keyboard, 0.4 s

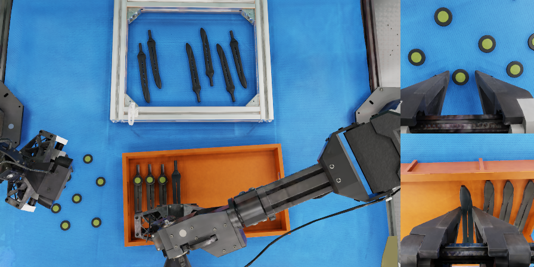R -13 750 -25, 1 99 11, -100 2 -4, 12. L -257 773 53, 36 92 -14, -37 1 -93, 31. Camera 787, 4 98 19, 100 -4 0

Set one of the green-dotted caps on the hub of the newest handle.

R> x7 L> r1 s1 x6
